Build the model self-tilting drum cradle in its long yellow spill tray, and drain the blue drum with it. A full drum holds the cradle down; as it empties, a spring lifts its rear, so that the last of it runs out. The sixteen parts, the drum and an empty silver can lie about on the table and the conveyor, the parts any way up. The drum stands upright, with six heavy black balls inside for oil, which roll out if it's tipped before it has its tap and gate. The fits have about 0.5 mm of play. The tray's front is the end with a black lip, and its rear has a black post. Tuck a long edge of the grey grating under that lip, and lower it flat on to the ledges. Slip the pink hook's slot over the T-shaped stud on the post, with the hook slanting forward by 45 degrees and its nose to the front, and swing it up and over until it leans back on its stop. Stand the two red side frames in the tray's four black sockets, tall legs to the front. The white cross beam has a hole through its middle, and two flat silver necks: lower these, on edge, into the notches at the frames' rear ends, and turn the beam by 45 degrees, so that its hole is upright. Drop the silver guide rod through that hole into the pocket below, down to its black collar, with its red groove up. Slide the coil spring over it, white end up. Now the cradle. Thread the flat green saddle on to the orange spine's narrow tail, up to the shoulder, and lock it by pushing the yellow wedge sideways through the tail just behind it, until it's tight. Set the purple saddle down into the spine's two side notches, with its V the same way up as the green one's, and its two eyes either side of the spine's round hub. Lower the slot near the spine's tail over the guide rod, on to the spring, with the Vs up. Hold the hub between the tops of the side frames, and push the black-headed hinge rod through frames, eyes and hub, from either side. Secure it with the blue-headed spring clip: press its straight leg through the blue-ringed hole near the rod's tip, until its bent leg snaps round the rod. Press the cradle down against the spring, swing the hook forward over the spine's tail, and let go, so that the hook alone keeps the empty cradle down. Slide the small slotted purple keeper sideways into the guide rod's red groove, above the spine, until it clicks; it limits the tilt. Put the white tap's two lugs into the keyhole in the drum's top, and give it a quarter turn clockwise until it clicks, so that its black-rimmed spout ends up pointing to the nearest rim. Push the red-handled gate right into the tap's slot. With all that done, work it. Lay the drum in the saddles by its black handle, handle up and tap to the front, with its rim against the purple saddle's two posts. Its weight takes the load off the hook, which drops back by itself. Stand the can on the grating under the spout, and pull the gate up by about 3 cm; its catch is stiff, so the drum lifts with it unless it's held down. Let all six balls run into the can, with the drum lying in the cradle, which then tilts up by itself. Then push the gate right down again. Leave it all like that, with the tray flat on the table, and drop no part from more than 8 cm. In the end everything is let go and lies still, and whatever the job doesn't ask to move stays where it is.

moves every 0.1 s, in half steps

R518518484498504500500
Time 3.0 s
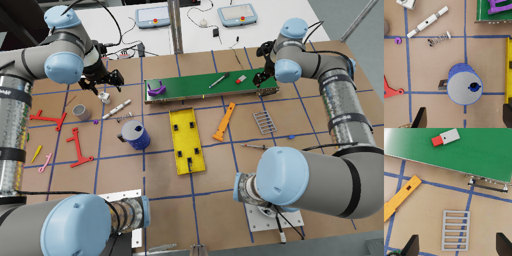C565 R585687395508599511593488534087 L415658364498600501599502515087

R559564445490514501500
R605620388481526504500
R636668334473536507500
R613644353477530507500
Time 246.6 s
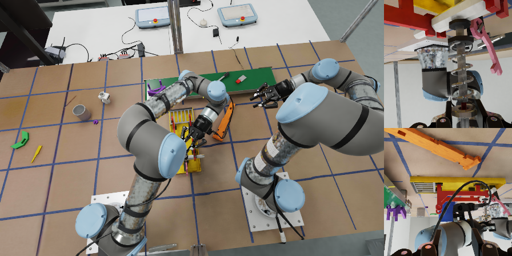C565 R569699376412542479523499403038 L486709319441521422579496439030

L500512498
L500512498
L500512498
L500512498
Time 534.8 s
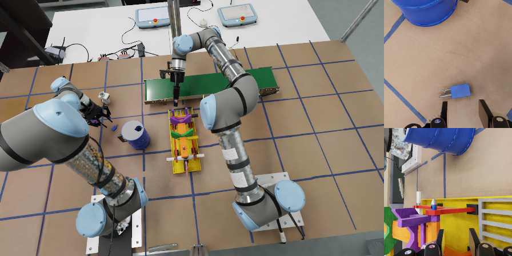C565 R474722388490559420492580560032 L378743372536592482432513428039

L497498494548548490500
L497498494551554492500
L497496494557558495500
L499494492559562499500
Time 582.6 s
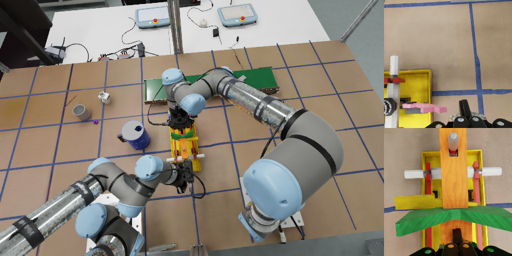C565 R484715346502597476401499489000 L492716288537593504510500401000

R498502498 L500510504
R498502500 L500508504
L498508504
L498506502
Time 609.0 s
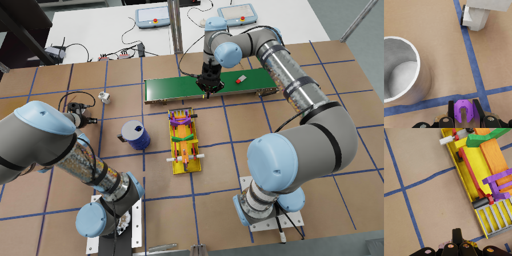C565 R516690380494597477403500524000 L354744380503587550600500495025

L498480502
L498488502
L498492502
L498496502
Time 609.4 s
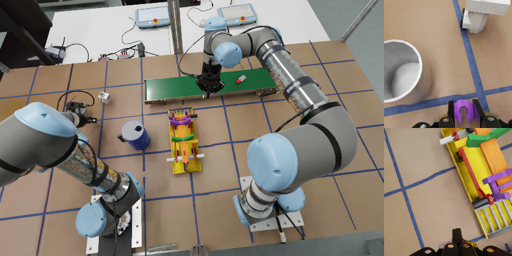C565 R516690380494597477403500524000 L354742380503587550600500495025

L498496504
L498498504
hold
hold
hold
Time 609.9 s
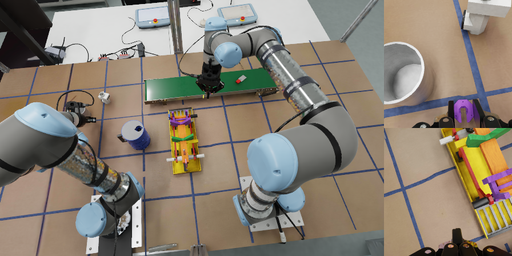C565 R516690380494597476403500524000 L354742381502587550600500495025

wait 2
R500502498
R499504496498506498500
R497508490492512497500
R494514483489520495500
R491520475481528492500
R490522468477536487500
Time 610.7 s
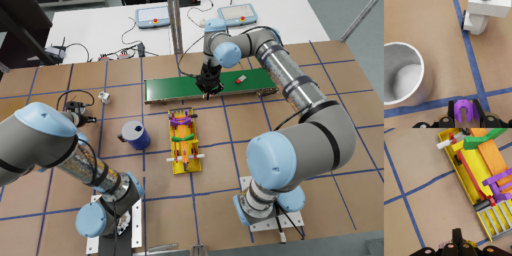C565 R516692378494596473405503531000 L354742381502587550600500495025

R487526462472544482500
R485528456468552478500
R484530450465558473500
R483530445462564469500
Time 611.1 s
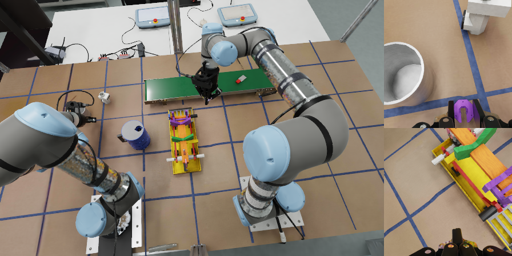C565 R515696373495592462414516549000 L354742381502587550600500495025

R481528441458568463500
R480526437455570458500
R480524435452572452500
R480520433450574445500
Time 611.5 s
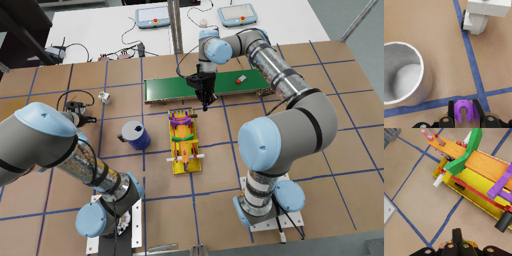C565 R513699367496586449432536564000 L354742381502587550600500495025

R478518431451572439500
R478512433450572435500
R478508433450570431500
R478504437451566427500
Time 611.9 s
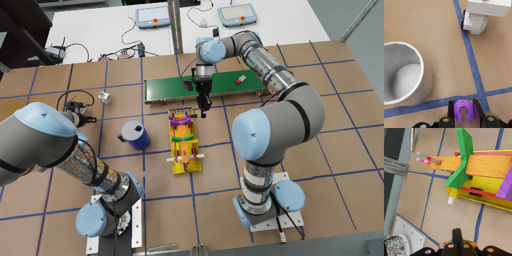C565 R510701358498572431471566569000 L354742381502587550600500495025

R477500439451562425500
R477496443451558423500
R478494447453554422500
R478490451455550422500
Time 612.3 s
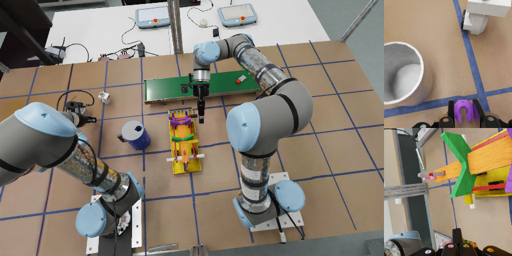C565 R508701350500557418511582556000 L354742381502587550600500495025

R479490457457544424500
R479488461461538429500
R480488467464534433500
R481486471467528437500
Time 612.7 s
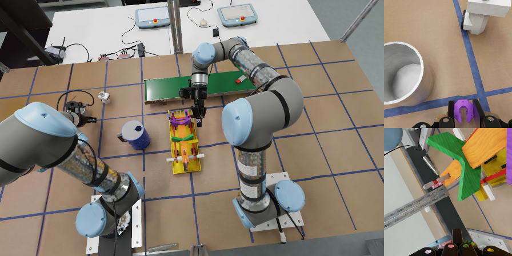C565 R505700346500542409544582537000 L354742381502587550600500495025

R485488476471524444500
R486488480476518453500
R488490484480514463500
R491492491485510474500
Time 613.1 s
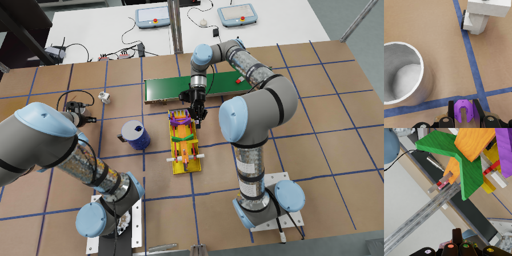C565 R504698343499532405563574524000 L354742381502587550600500495025

R493496493492506483500
R496498498495504489500
R498498498499502494500
hold
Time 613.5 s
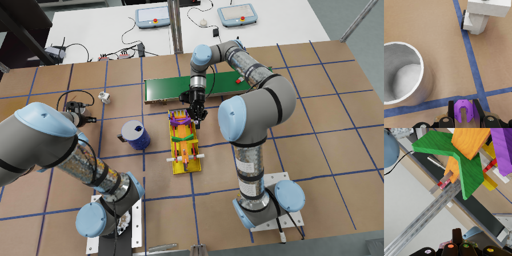C565 R503698343499529404568571521000 L354742381502587550600500495025

hold
hold
L514494504500504500490
L552480519500514500490
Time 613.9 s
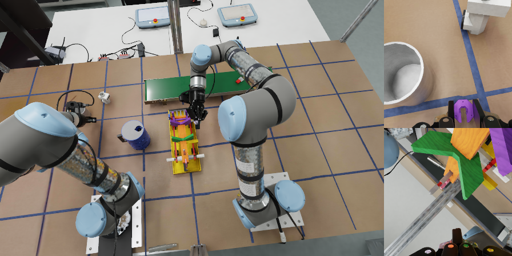C565 R503698342499529404568570521000 L354742381503587550600500495025

L611458534500530500490
L683430549500548500490
L759402553500566500490
L723416540500556500490
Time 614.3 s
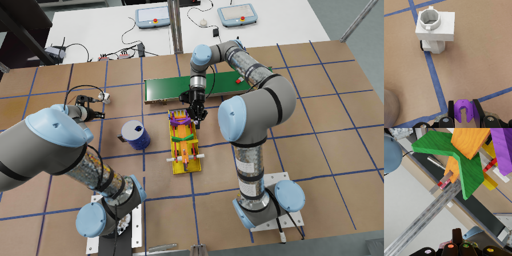C565 R503698342499529404568570521000 L373735386511587549597500478025

L773396524500570500490
L706422512500552500490
L765398489500568500490
L705422485500552500490
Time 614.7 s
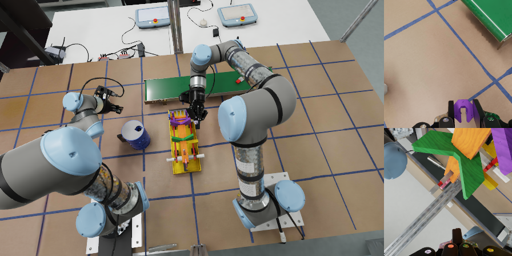C565 R503698342499530404568570521000 L398725388522587545590500457025

L770396453502568498490
L709418458502552498490
L766392416502570498490
L704416429502554500490
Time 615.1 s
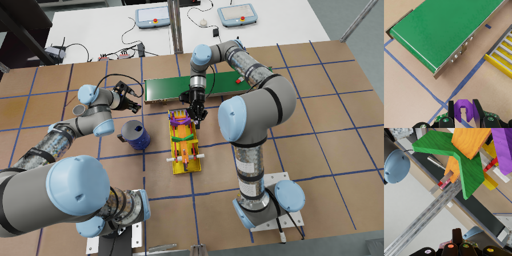C565 R503698342499530404568570521000 L431713383534586537574500433025

L752394382502568500490
L691418403502552500490
L728400355502566498490
L670424384500550498490
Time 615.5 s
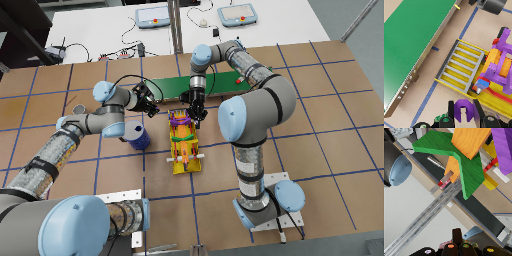C565 R503698342499530404568570521000 L457702370542586528555500417025

L693408341500562498490
L695400311502566498490
L655418342502554500490
L644418329502556498490
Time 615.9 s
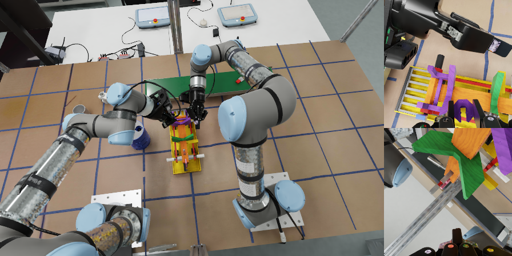C565 R503698342499530404568570521000 L479691351549586517533500405025

L619430341502548500490
L591442366500540498490
L562460403500528500490
L536476440500518500490
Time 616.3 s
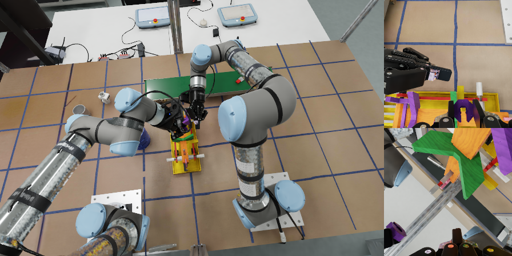C565 R503698342499530404568570521000 L490684335551585510517501401025

L518486468500510500490
L510494485
L505496493
L502498496
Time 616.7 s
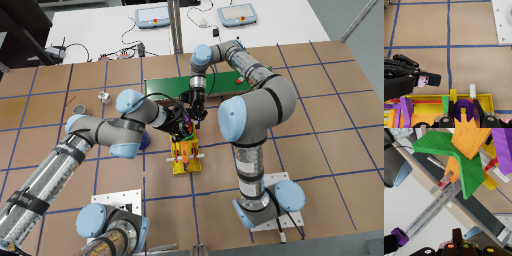C565 R503698342499530404568570521000 L493683331551586507513501401025

hold
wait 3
L504516499
L516558486
L530610467502502500490
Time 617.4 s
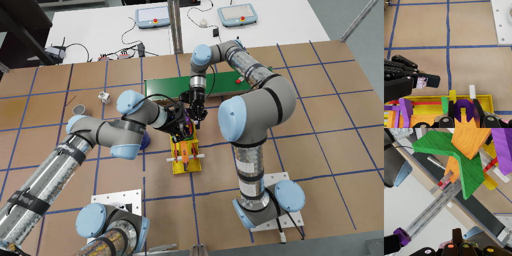C565 R503698342499530404568570521000 L494684331552585507513501401025

L537654444502504500490
L537670428
L531648429502504500490
L519606444
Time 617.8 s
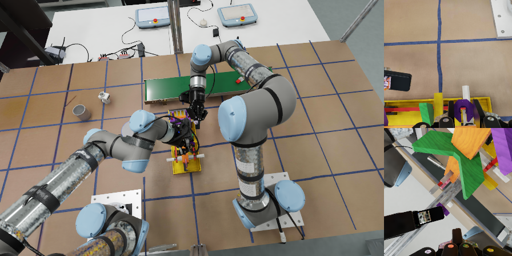C565 R503698342499530404568570521000 L498702324552585508511502401025

L511566463
L505536478
L501520488
L501512494
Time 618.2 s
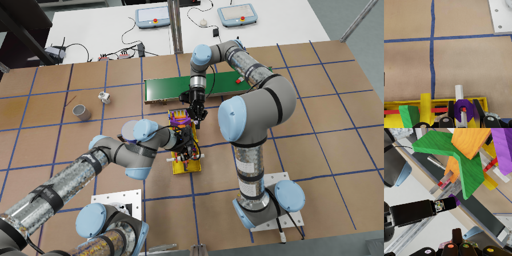C565 R503698342499530404568570521000 L499708321552585508510502401025

L499508496
L498504498
hold
hold
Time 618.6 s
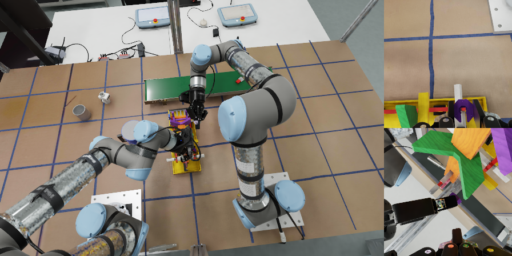C565 R503698342499530404568570521000 L499709320552585507510502401025

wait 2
L496498501
L492498501
L488498500
L486498500
L486498498
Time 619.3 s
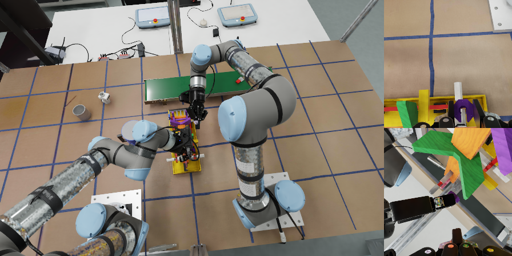C565 R503698342499530404568570521000 L498709320551585507510502401025

L488498499500500502490
L488500499
L490500499
L490500499
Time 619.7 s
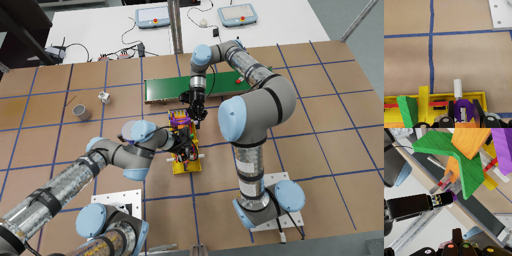C565 R503698342499530404568570521000 L496709320551586507510502401025

L490500499
L490500499
L492500499
L492498499
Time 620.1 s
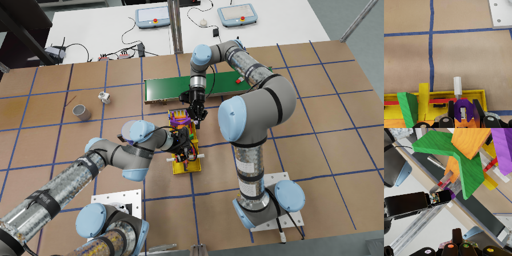C565 R503698342499530404568570521000 L495709320551586507510502401025

L492498499
L492498499
L492500499
L492500499
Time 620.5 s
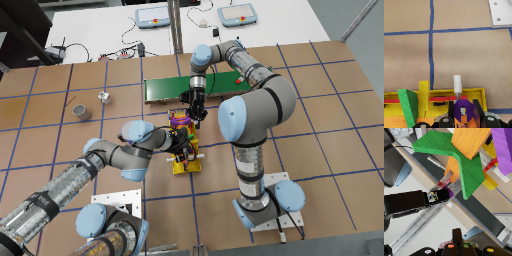C565 R503698342499530404568570521000 L494709320551586507511502401025

L492500499
L494500499
hold
hold
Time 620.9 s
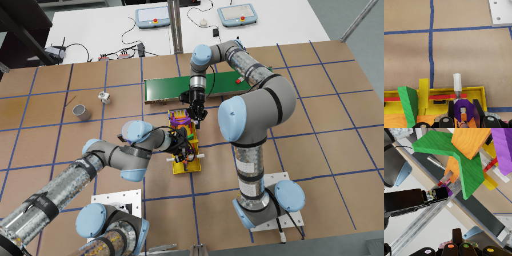C565 R503698342499530404568570521000 L493709320551586507510502401025

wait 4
L498500500
L496500500
L496500500
L494500499
L494500499
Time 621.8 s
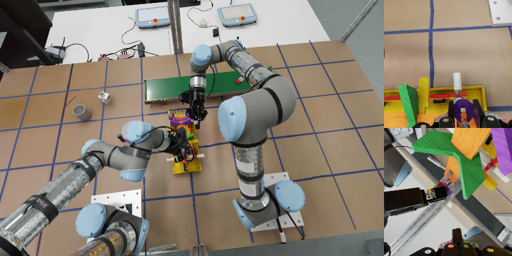C565 R503698342499530404568570521000 L493709319551586507510502401025

L494500499
L494500499
L494500499
L494500499
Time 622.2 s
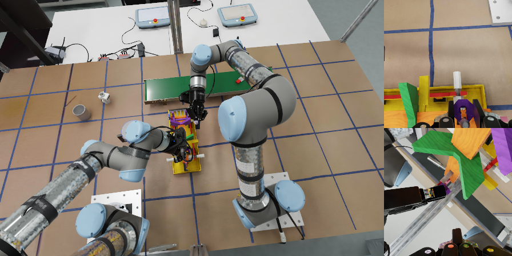C565 R503698342499530404568570521000 L492709319551586507510502401025

L496500500
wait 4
L498500500
L496500500
L494500499
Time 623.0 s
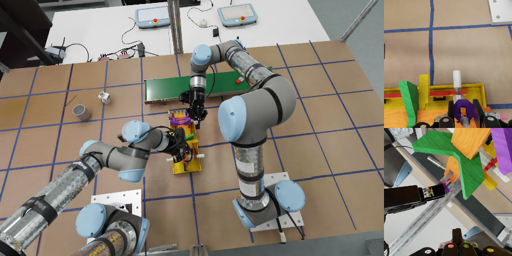C565 R503698342499530404568570521000 L491709319551586507510502401025

L492500499
L490500499
L490500499
L490500499
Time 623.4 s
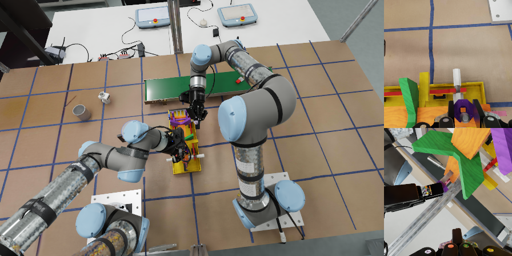C565 R503698342499530404568570521000 L490709319551586507510502401025

L490500499
L490500499
L492500499
L494500499
